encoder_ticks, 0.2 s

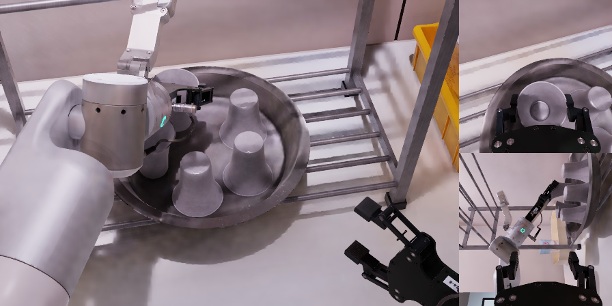R joints -8 39 -13 -120 126 8 -9, 467 -126 184, 82 57 0, 0 0 -100, 69. L joints -73 5 61 -39 -66 41 11, 745 30 137, 73 -28 -62, -34 -94 2, 61. Camera 116 76 782, 62 -12 -78, -18 -98 0
1956,2491,1900,684,3483,2135,1949,69,1219,2107,2743,1603,1298,2515,2173,61

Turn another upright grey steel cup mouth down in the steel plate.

1956,2491,1900,684,3483,2135,1949,69,1280,2175,2686,1429,1256,2502,2264,21
